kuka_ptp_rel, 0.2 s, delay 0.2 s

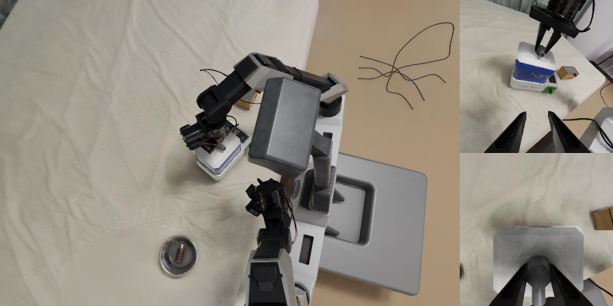R joints 44 125 -116 66 -14 69, 322 -66 198, 1 0 -100, -43 -90 -1, 26. L joints -71 91 -27 -25 24 -34, 165 42 214, 38 -54 -75, -43 -82 37, 30. Camera 207 206 1051, 7 -28 -96, -97 -26 0

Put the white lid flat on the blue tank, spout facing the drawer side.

R: PTP_REL {A1 0.15, A2 0.21, A3 -0.96, A4 0.83, A5 -0.05, A6 0.14}
R: GRIP(14.6)
L: GRIP(29.7)
